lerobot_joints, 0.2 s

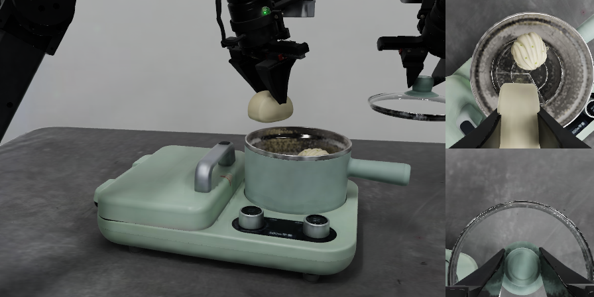R joints 5 84 79 -42 -4 -1, 414 -260 222, 63 8 -77, 13 -99 0, 30. L joints -47 122 131 -79 1 1, 328 -40 206, 22 -25 -94, -74 -67 1, 25. Camera -332 -79 337, 94 16 -30, 17 -99 0
{"right_j1.pos": 4.9, "right_j2.pos": 84.3, "right_j3.pos": 79.5, "right_j4.pos": -41.7, "right_j5.pos": -4.5, "right_j6.pos": -1.0, "right_grip.pos": 35, "left_j1.pos": -47.2, "left_j2.pos": 121.5, "left_j3.pos": 131.3, "left_j4.pos": -79.1, "left_j5.pos": 1.2, "left_j6.pos": 1.3, "left_grip.pos": 29}

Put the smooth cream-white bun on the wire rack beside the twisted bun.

{"right_j1.pos": 4.9, "right_j2.pos": 84.3, "right_j3.pos": 79.5, "right_j4.pos": -41.7, "right_j5.pos": -4.5, "right_j6.pos": -1.0, "right_grip.pos": 0, "left_j1.pos": -48.8, "left_j2.pos": 126.0, "left_j3.pos": 135.1, "left_j4.pos": -78.8, "left_j5.pos": 0.7, "left_j6.pos": 1.4, "left_grip.pos": 17}
